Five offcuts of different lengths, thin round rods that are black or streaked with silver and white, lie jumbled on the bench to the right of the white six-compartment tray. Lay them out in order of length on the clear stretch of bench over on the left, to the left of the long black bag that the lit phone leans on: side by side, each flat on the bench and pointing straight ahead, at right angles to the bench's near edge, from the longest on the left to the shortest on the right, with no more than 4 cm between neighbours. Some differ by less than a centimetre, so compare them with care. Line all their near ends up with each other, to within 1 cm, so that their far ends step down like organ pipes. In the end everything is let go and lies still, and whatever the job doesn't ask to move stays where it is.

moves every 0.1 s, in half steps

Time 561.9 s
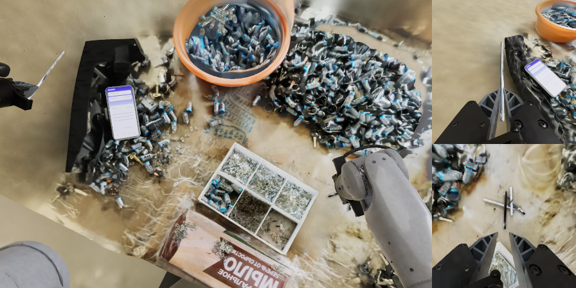C572 R580724291509600503529501404019e589638214 L385703354528580554588501453005e366627246

R505508496 L390536540514492524496
L407566534508492521496
L427586529505494515496
Re504488503 L445596520503498510496
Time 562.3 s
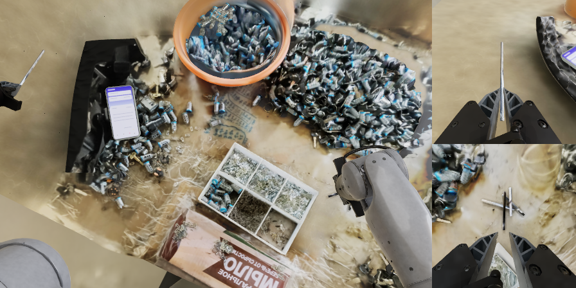C572 R581725290509600503529500404019e588639214 L366715361514577562589516458005e368628254

Re504486503 L469558510501500506496
R504496505 L474546510499498507496
R504496505 L483538515
L482534513502500504496
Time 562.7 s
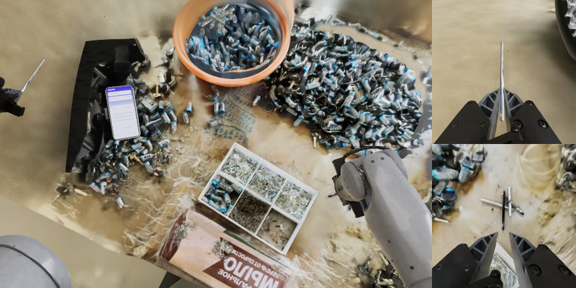C572 R581725290509600502529499404019e589637215 L360728362511578561589520459005e371631263

L487530515
L495520507
L501504506
L500498504
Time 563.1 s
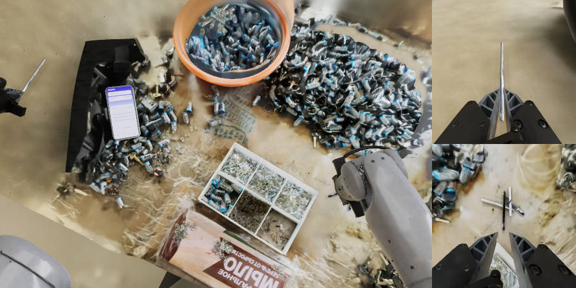C572 R581725290509600502529499404019e589637215 L358732364511577563589521459005e373637264

hold
hold
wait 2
R503510501 L498510496
R505520502 L497520495
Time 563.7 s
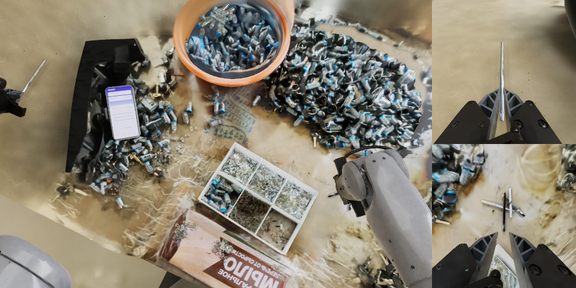C572 R582726291510600503529500404019e589637215 L358733364511577563589521459005e374638264

R507542501 L500526496
R510558502500500500500 L499524498
R505554497 L500512500500498500514
R500542496 L501502502500498500509
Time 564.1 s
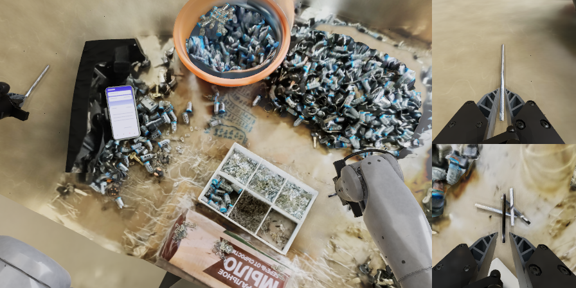C572 R584735291510599504528501404019e587640217 L358737363511578562589521459011e375642264

R496530497 L501498502502500499505
R495522498
R495512498498500501481
R495506498498500501481
